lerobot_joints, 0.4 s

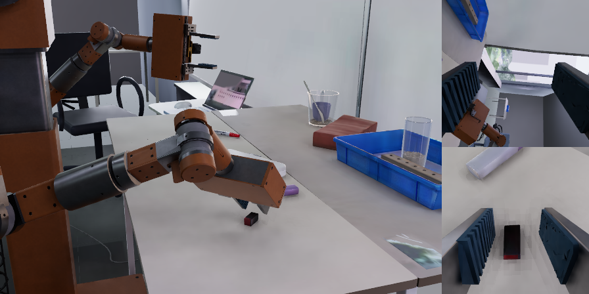R joints 98 -69 -65 -96 56 89 -57, 433 -403 40, 53 48 -70, 67 -74 0, 36. L joints -75 -120 142 -124 11 48 -72, 445 -75 292, 71 -71 -6, 9 0 100, 61. Camera 144 -1127 401, 28 91 -30, 96 -29 0
{"right_j1.pos": 98.2, "right_j2.pos": -69.4, "right_j3.pos": -64.9, "right_j4.pos": -95.8, "right_j5.pos": 56.0, "right_j6.pos": 89.0, "right_j7.pos": -57.3, "right_grip.pos": 40, "left_j1.pos": -75.2, "left_j2.pos": -119.6, "left_j3.pos": 142.2, "left_j4.pos": -123.7, "left_j5.pos": 10.8, "left_j6.pos": 48.5, "left_j7.pos": -71.7, "left_grip.pos": 70}

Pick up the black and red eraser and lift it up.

{"right_j1.pos": 98.1, "right_j2.pos": -69.8, "right_j3.pos": -65.4, "right_j4.pos": -95.2, "right_j5.pos": 55.5, "right_j6.pos": 88.4, "right_j7.pos": -57.5, "right_grip.pos": 38, "left_j1.pos": -75.3, "left_j2.pos": -119.6, "left_j3.pos": 142.2, "left_j4.pos": -123.6, "left_j5.pos": 10.7, "left_j6.pos": 48.6, "left_j7.pos": -71.6, "left_grip.pos": 69}
